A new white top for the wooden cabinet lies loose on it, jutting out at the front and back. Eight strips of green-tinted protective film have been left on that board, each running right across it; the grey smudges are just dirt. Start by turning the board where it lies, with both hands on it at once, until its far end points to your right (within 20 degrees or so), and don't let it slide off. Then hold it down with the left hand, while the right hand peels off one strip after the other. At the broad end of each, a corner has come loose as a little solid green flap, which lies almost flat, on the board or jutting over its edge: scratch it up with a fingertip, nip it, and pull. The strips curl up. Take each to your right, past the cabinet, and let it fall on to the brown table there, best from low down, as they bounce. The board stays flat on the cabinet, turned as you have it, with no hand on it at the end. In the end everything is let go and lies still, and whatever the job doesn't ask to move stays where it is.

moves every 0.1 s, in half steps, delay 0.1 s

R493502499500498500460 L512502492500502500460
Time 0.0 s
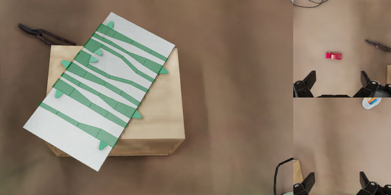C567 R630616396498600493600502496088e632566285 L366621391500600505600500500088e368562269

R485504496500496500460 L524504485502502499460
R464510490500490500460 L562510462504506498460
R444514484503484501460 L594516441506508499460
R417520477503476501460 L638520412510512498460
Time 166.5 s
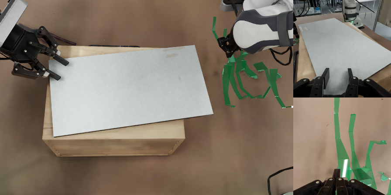C567 R590712379499600501599501516002e621571292 L465674338582550470466500406040e381564271

L490518502
L490518502
L490518502
L490518502
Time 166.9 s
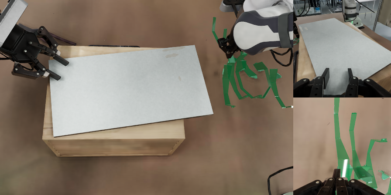C567 R589712378499600501599501517002e621571292 L465674338582550470466500406040e381564271

L490518502
L490518502
L490518502
L490518502
L490518502
L490518502
R501500502500500500540 L492514502
R501498502500500500540 L492510502
R501486502500500500540 L494504501
R501474502500500500532 L496498500
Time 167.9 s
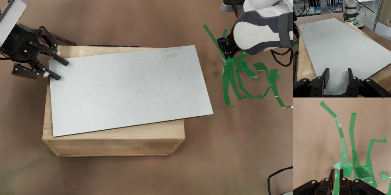C567 R589712378499600501599501516023e621570291 L465674338582550470466500406040e381564271

R501438502500500500523 L497490499
R500406500500500500514 L497484499
R500362496497500499540 L494460501502498510500
R502330490495498498540 L488438503505494515500
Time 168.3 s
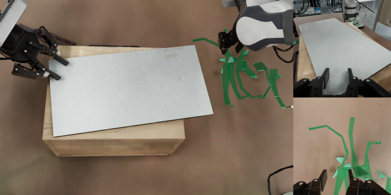C567 R589703380498600503599501516046e622568286 L465674338581550470465500406040e380563270

R501310488495498498540 L461404511507490525540
R502306486496498500537 L438370518510486531540
R501326484496498500528 L426350517512482530540
R503350483496498500520 L422346517512482525536
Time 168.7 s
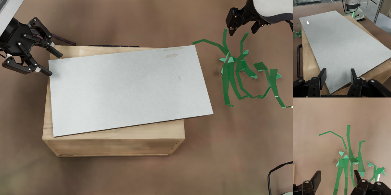C567 R589675380498600503599501515077e625563275 L458667341573564475468499405061e374561263

R502394486495498498511 L435372508508482518527
R501428488495498498500 L450402501507486515518
R502464490493496499500 L469436495504490509509
R501484493493498499500 L482458491503492505500
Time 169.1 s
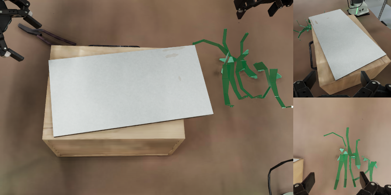C567 R589661379498600504599501515088e627561268 L450654344569570481472501404088e365560254

R503494492493498499500 L489468492502492504500
R501494493493498499500 L489470492501494502500
R501494493493498499500 L490466493501494502500
R501494493495498498500 L490464493501494502500
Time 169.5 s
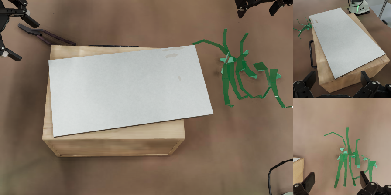C567 R589661379498600503599501516088e627561268 L450654343568571481473501404088e364560252

R501496497 L493466494
L495472494
L495484494
L497496495
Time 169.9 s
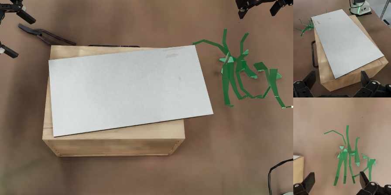C567 R590660378499600501599501516088e627561268 L449649343568571484476501403088e363560250

L499504498
L503506501
L502506504
L503504505
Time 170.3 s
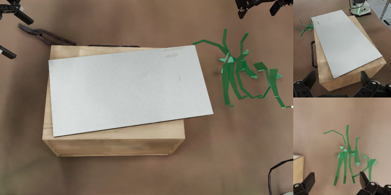C567 R589661378499600501599501516088e627561268 L449649342568571484476501403088e362560249

L503504505
L503504505
L503502505
L503502505
L503500505
L503498505
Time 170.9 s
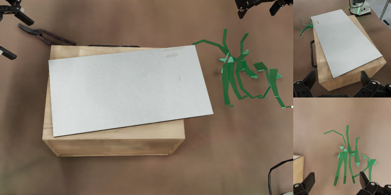C567 R589661379499600501599501516088e627561268 L449650342568571483476500403088e362560249

L503496505
L502496504
hold
hold
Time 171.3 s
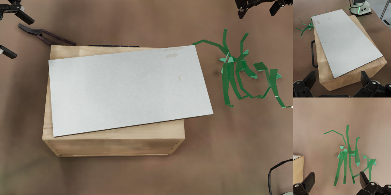C567 R589661379499600501599501516088e627561268 L449650343568571484476501403088e362560249

hold
hold
hold
hold
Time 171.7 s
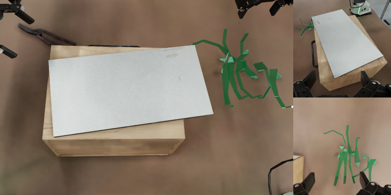C567 R589661379499600501599501516088e627561268 L449650343568571484476501403088e362560249

hold
hold
hold
hold
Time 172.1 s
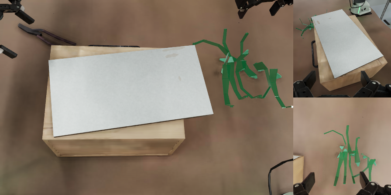C567 R589661379499600501599501516088e627561268 L449650343568571484476501403088e362560249

hold
hold
hold
hold
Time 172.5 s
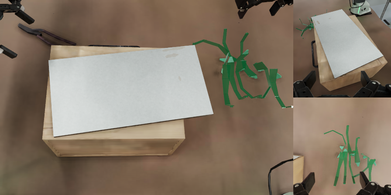C567 R589661379499600501599501516088e627561268 L449650343568571484476501403088e362560249

done
